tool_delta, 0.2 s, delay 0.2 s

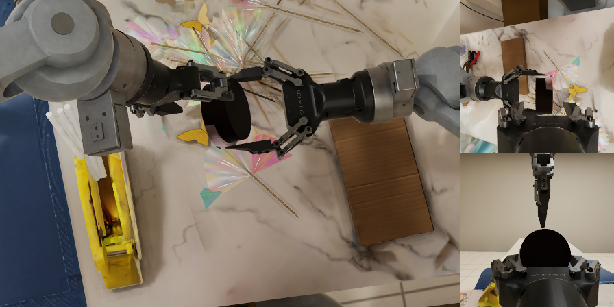R -7 950 238, -99 0 -13, -13 0 99, 87. L -31 883 235, 42 90 6, -90 43 -11, 71. Camera 1168, 0 98 19, 100 0 0

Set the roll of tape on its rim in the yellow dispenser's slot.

R500500500500500500459 L500502519500500500499
